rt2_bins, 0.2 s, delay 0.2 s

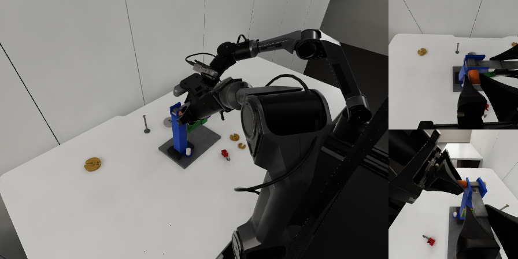R 412 69 200, -1 87 -49, 100 3 2, 29. L 377 133 208, 70 2 -71, 2 -100 0, 28. Camera -30 517 686, 50 -52 -69, -72 -69 0

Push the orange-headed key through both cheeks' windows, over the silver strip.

0 127 125 130 128 128 128 180 125 127 131 128 128 128 183
